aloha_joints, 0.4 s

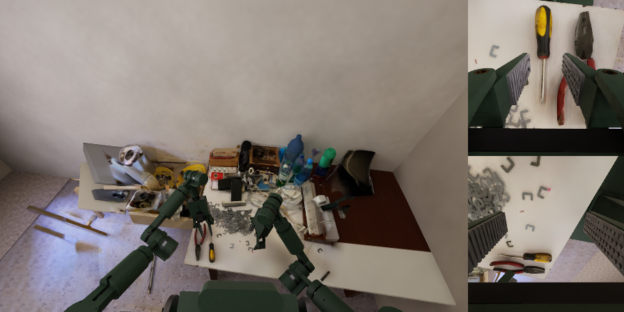R joints 152 -121 62 72 27 -130 -43, 388 -84 149, -4 17 -98, -98 -22 0, 85. L joints -151 -109 116 -37 -40 112 136, 442 153 84, -43 -22 -88, -14 97 -17, 38. Camera -40 20 1185, 69 0 -72, 2 -100 2
[-2.627, -1.894, 2.030, -0.643, -0.704, 1.952, 2.382, 0.45, 2.654, -2.120, 1.084, 1.265, 0.471, -2.277, -0.752, 1.00]

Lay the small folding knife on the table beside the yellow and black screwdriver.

[-2.529, -1.734, 1.917, -1.019, -0.743, 2.180, 2.233, 0.47, 2.654, -2.120, 1.084, 1.265, 0.471, -2.277, -0.752, 1.00]
